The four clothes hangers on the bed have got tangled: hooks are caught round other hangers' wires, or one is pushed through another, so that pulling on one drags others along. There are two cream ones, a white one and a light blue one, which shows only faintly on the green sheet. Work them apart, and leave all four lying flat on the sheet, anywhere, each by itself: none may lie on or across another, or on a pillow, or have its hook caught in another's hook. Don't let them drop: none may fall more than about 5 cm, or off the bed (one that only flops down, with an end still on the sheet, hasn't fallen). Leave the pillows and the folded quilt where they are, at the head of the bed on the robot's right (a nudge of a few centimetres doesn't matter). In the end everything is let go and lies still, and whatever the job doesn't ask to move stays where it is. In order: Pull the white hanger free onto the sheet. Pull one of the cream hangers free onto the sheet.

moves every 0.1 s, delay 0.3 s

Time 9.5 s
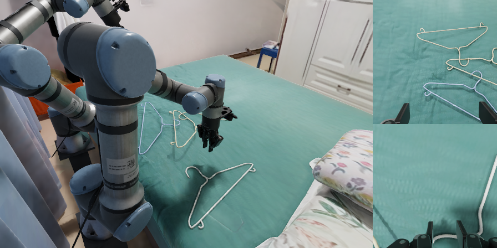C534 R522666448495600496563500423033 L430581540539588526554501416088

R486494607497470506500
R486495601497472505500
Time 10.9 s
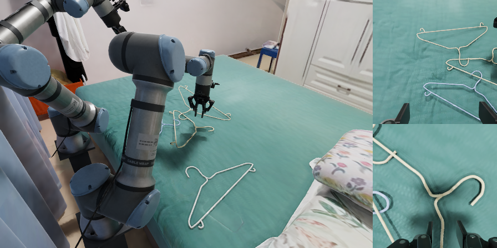C534 R515663505490598486594505467033 L430581540539588526554501416088

hold
hold
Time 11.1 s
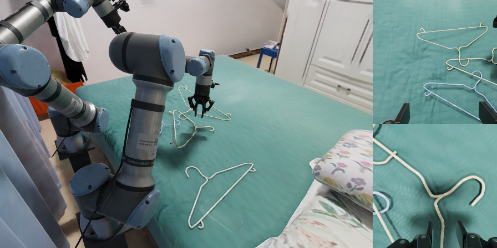C534 R515663505490598486594505467033 L430581540539588526554501416088

R499507498
R499514497
R497532494
R495548491
R495552491
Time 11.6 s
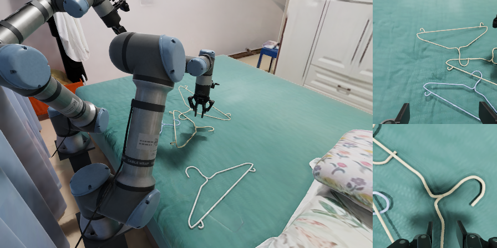C534 R515663505490598485594505467033 L430581540539588526554501416088

R495551491
R496542492
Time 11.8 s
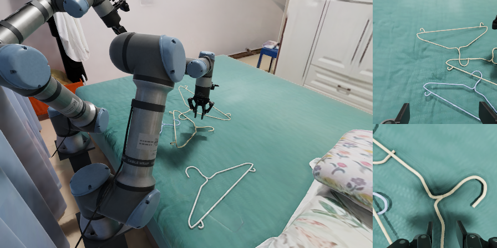C534 R515665505490598485594505467033 L430581540539588526554501416088

R496533494
R497522496
